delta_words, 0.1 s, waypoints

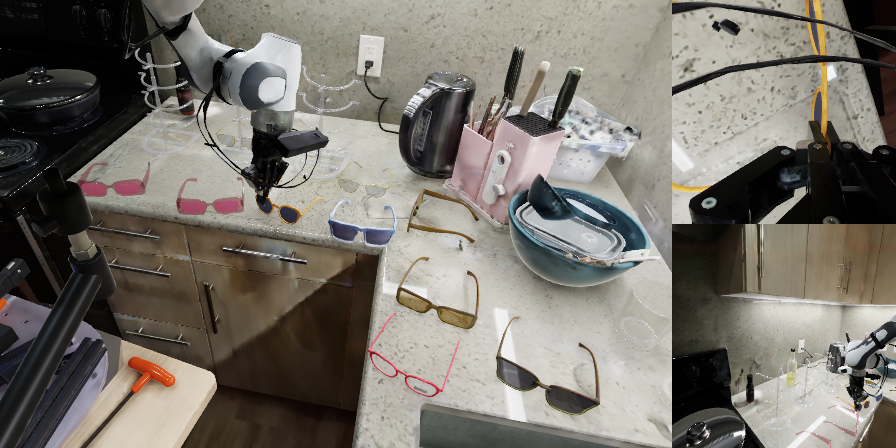R -138 578 803, -13 98 -16, -58 -21 -79, 4. Camera 613, 3 63 78, 100 -5 0

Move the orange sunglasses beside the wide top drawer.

R right 10 up 1 cw 1 tipright 1 close 4
